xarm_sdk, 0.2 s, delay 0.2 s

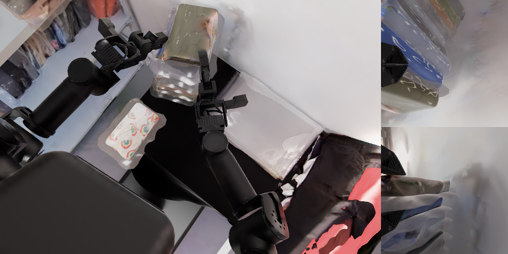R 525 152 302, 71 70 -7, -5 -5 -100, 49. L 512 303 283, 81 -14 -57, 56 -10 82, 0. Camera 194 -49 1044, 14 11 -98, 60 -80 0
right.set_servo_cartesian([525.1, 151.7, 302.0, -94.2, 0.2, -45.6])
right.set_gripper_position(402)
left.set_servo_cartesian([511.6, 303.4, 283.1, 124.8, -0.2, 80.0])
left.set_gripper_position(0)

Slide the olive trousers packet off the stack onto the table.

right.set_servo_cartesian([527.2, 146.4, 306.0, -94.2, -0.1, -46.0])
right.set_gripper_position(233)
left.set_servo_cartesian([510.4, 302.7, 281.1, 125.0, -0.3, 79.8])
